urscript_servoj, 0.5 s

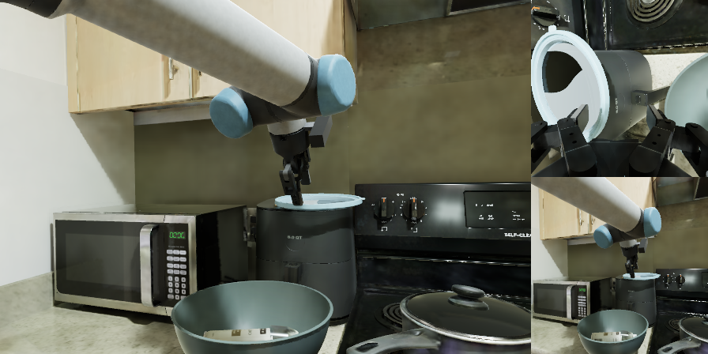R joints -199 -73 82 -132 -79 74, 747 -64 339, 57 1 -82, -82 0 -57, 66. Camera 11 -291 368, 92 39 0, 39 -92 -2
servoj([-3.4748, -1.2752, 1.4280, -2.3012, -1.3705, 1.2933])
rq_move(56)

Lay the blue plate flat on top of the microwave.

servoj([-3.4557, -1.2105, 1.2967, -2.1549, -1.4057, 1.2959])
rq_move(97)
